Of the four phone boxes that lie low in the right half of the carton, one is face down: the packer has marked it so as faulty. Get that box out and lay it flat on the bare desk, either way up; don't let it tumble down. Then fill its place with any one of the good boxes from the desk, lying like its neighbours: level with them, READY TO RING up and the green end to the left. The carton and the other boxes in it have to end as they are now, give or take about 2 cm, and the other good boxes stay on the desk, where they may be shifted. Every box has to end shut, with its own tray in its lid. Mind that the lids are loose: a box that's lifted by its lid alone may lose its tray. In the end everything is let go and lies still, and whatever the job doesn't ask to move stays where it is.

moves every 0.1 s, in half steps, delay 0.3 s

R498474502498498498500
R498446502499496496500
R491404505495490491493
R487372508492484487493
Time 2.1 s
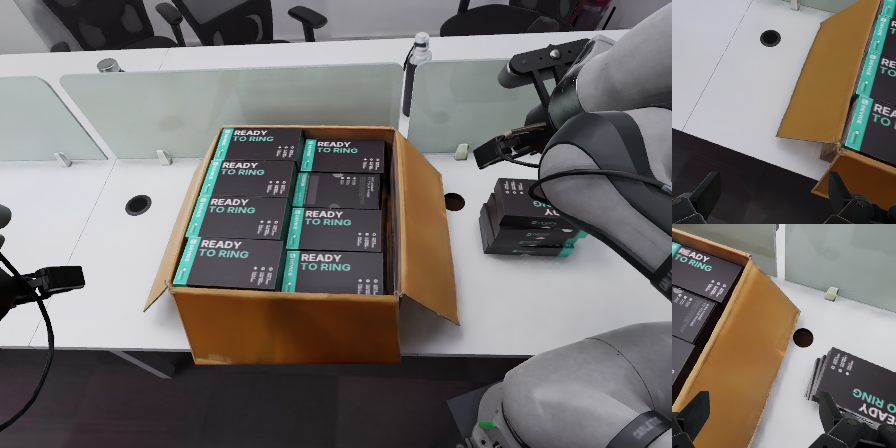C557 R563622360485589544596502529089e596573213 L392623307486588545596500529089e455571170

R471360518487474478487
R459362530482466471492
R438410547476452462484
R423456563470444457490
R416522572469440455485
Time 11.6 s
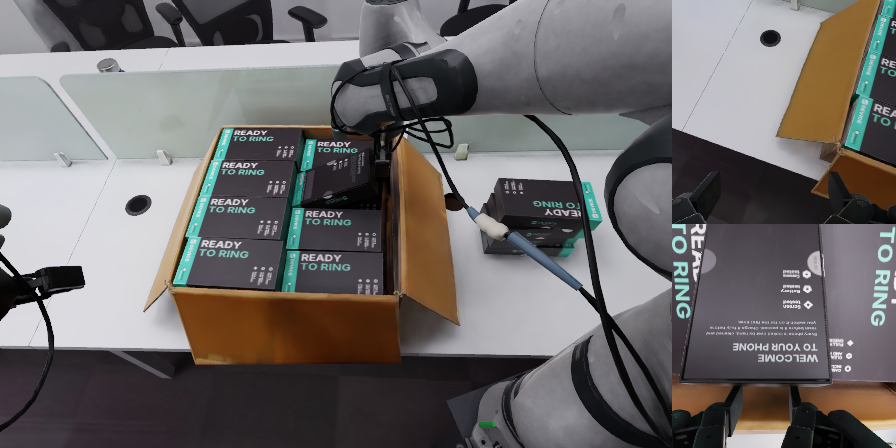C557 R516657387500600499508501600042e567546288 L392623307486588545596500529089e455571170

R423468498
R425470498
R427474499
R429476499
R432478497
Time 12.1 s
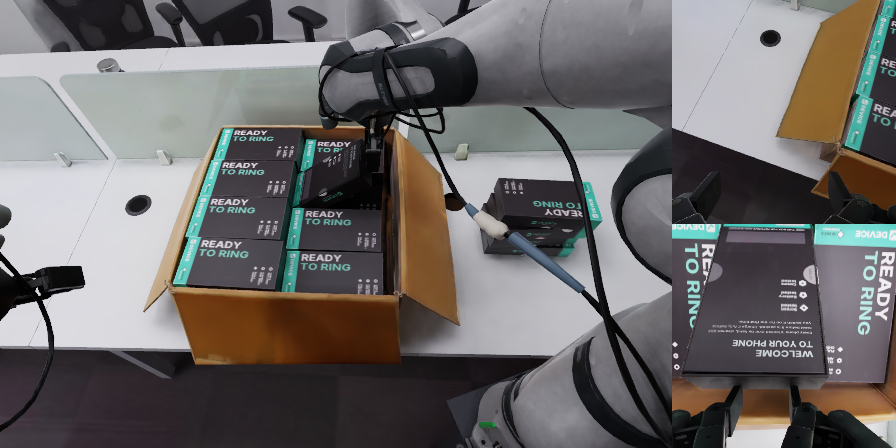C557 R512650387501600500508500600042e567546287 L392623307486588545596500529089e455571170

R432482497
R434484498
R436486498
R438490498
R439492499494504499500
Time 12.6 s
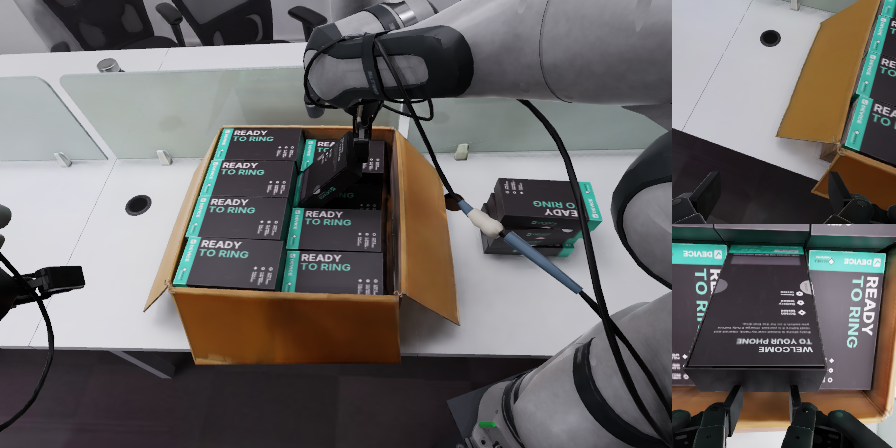C557 R505642387500600502508498600042e566546287 L392623307486588545596500529089e455571170

R439494501494504497500
R439496501494504497500
R439496503494504497500
R439498503492504497500
R439500503492504497500
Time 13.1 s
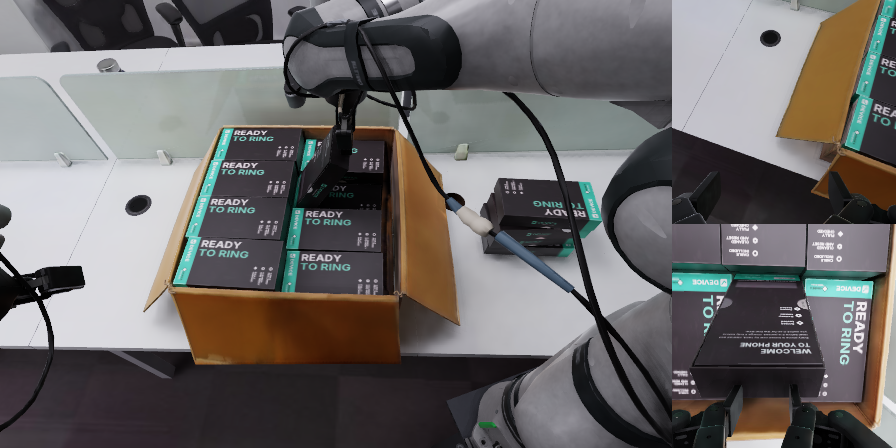C557 R496637388498600503508497600042e564547289 L392623307486588545596500529089e455571170

R439502505493504495500
R437504504493504495500
R436504506493504495500
R438508507493504495500
R440508509493504495500
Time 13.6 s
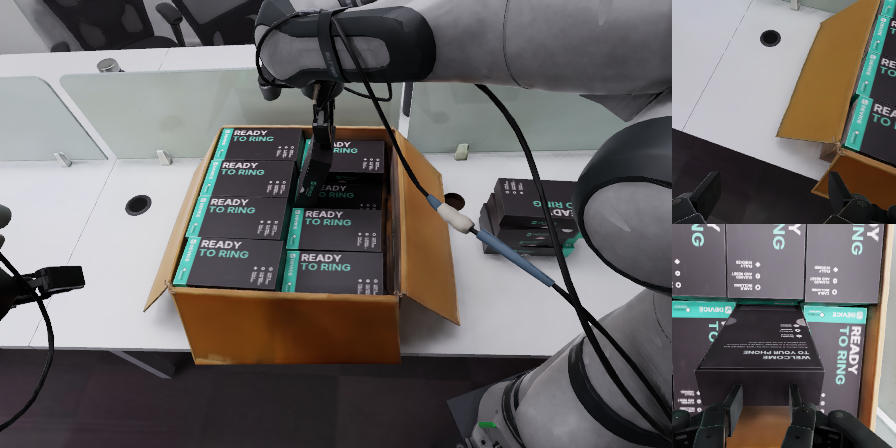C557 R486634388498600503507498600042e560548292 L392623307486588545596500529089e455571170

R442510509495504495500
R446512510495504495500
R462496508495504495500
R483478507495504493500
R495474505495504493520
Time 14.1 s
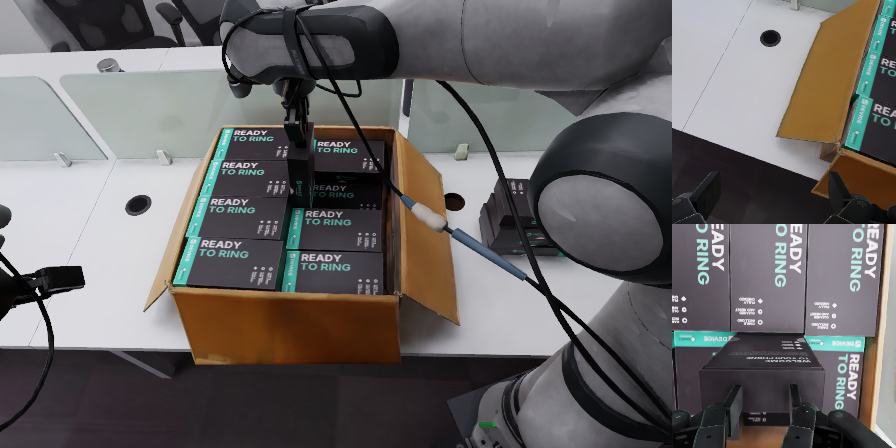C557 R475634388497600502507498600042e556550296 L392623307486588545596500529089e455571170

R499472504497504495520
R502480502497550495540
R502490502495594495534
R504496503495628495525
R506498503495644495515
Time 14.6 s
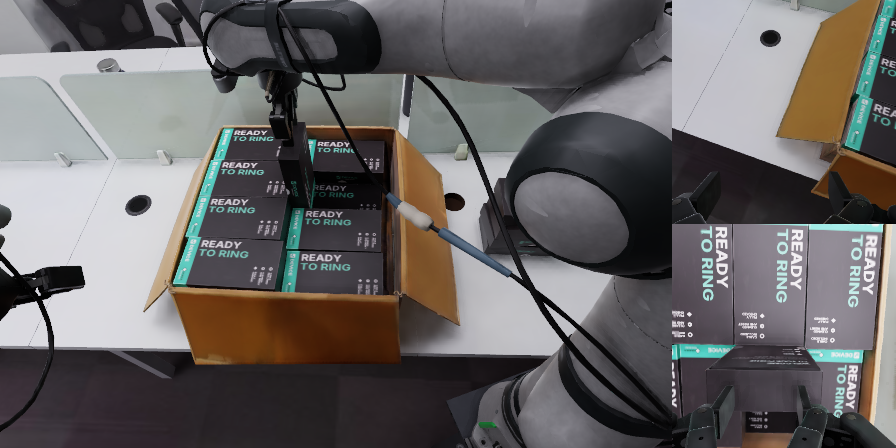C557 R472630389498600501512499599065e553552298 L392623307486588545596500529089e455571170

R507498505494652497505
R507498505494654497500
R509498505494654497500
R507498505494656497500
R508516503497610495500
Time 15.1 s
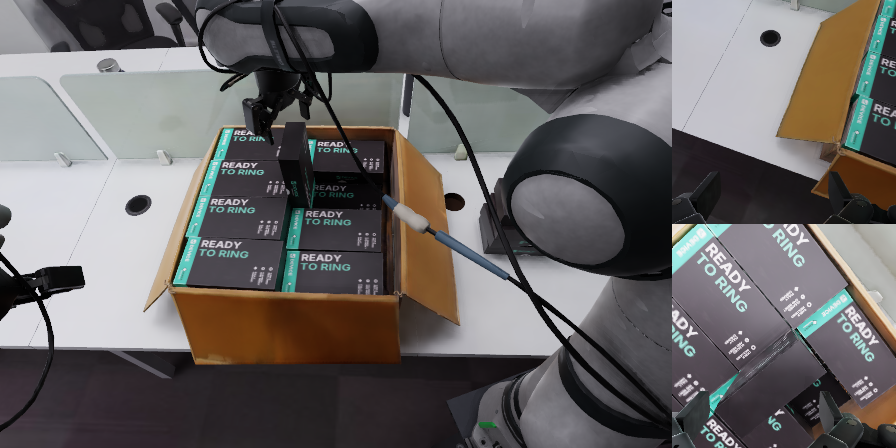C557 R471630388498600501583501555089e553552298 L392623307486588545596500529089e455571170

R508532503497566495500
R508552503497532495500
R507564505498518498500
R509568507498510498500
R509566505498508498500
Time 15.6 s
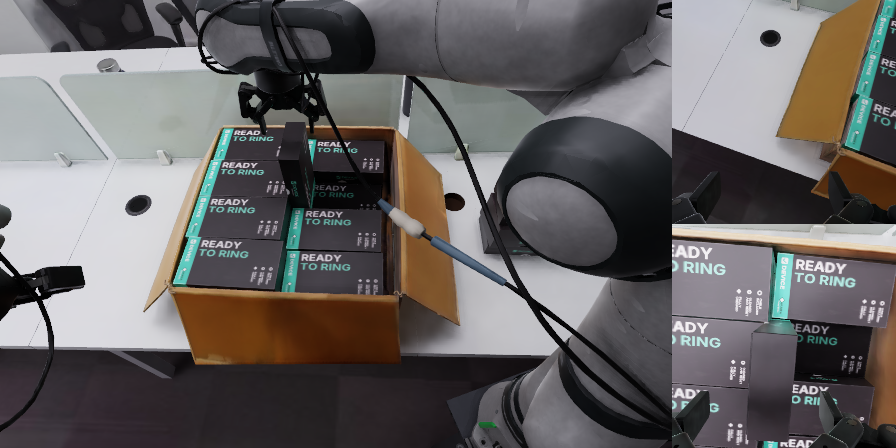C557 R471633388499600500600501496089e552552299 L392623307486588545596500529089e455571170

R510546504500506498460
R508526503500506500460
R508510503500504500460
R508502503500504500460
R508502503500504500460
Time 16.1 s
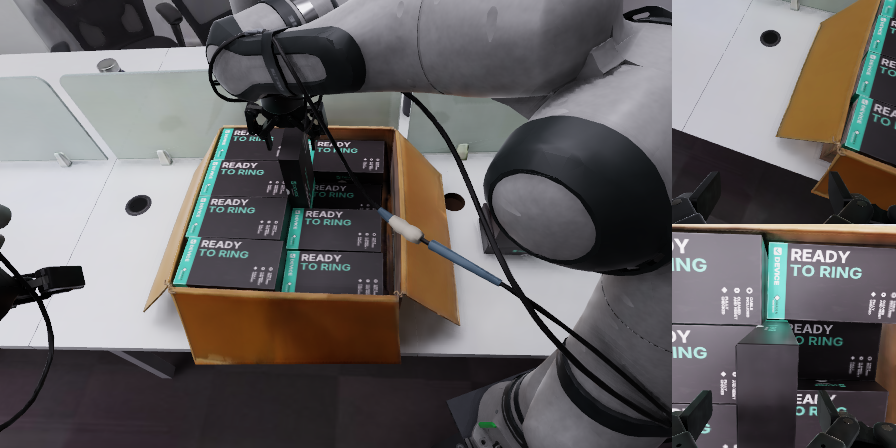C557 R471643388500600500600500493075e550553300 L392623307486588545596500529089e455571170

R508502503500504500460
R508502503500504500460
R508502503500504498460
R508502503500504498460
R508502503500504498460
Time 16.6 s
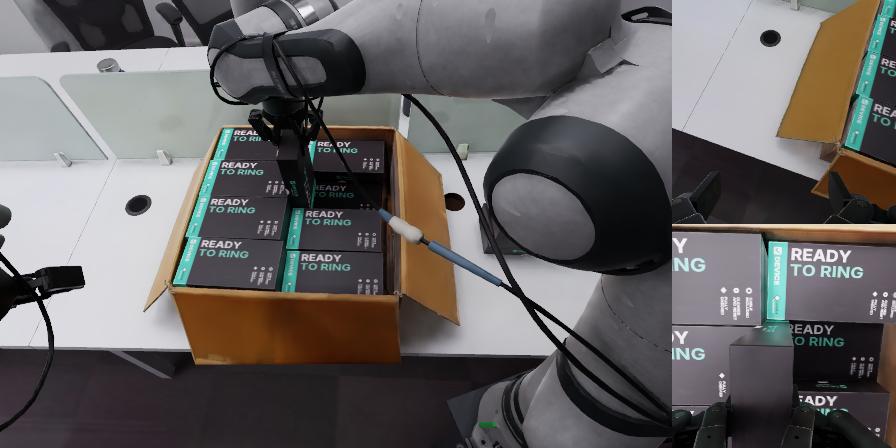C557 R471643388500600500600500493041e550553300 L392623307486588545596500529089e455571170

R508502503
R508502503
R508502503
R508502503
R506474503
R506446503
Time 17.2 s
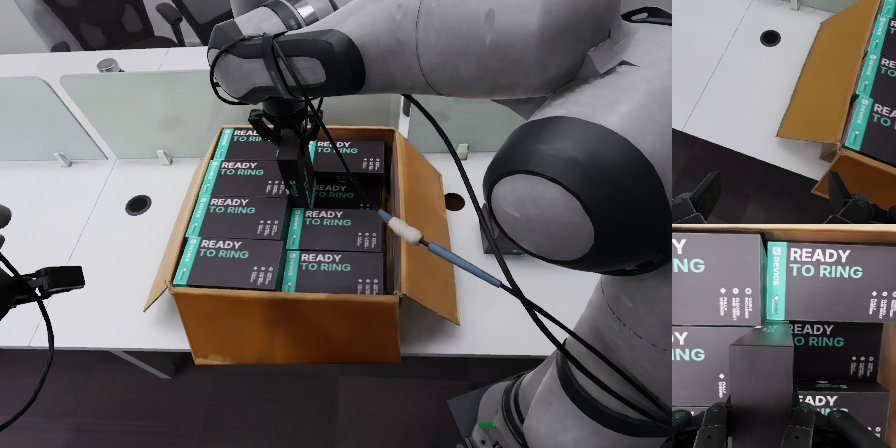C557 R472643388500600500600500492041e550553300 L392623307486588545596500529089e455571170

R506400501
R504360499
R525338494
R546336491
R560362489
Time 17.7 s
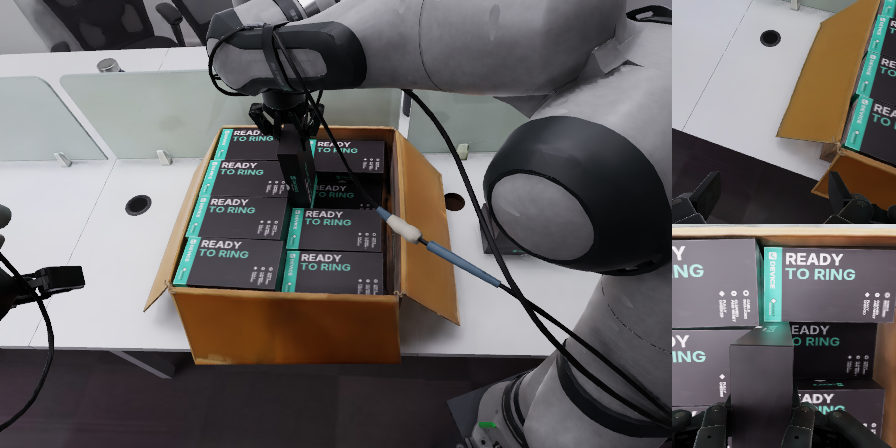C557 R472633389500600500600500490041e552552299 L392623307486588545596500529089e455571170

R566390490
R548430491
R529460494498494498490
R515480496498492498490
R507488495498492498490
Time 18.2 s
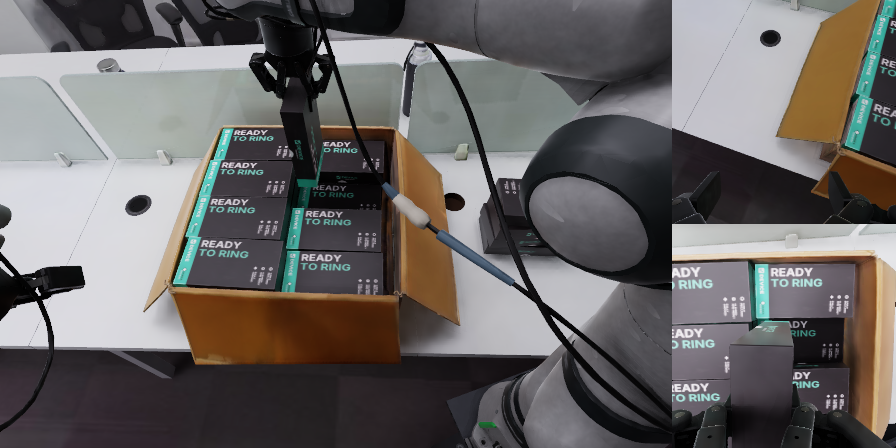C557 R481612388499600500599501488041e556550295 L392623307486588545596500529089e455571170

R507488497498492498490
R507488497498494498490
R507488497498494498490
R507488497498494498490
R507488497498494498490
R507488497498494498490
R505488497498494498490
R502488498
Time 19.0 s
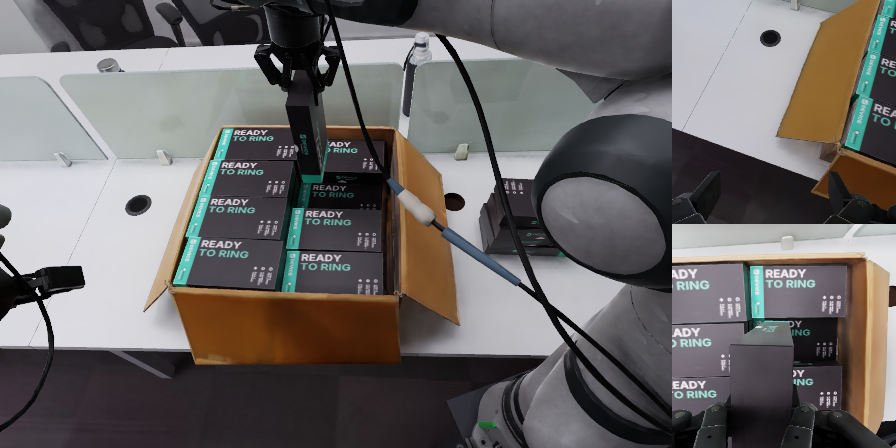C557 R482612388499600500599501488041e557549295 L392623307486588545596500529089e455571170

R500490500
R498494500
R498496500
R498496502
R498496502
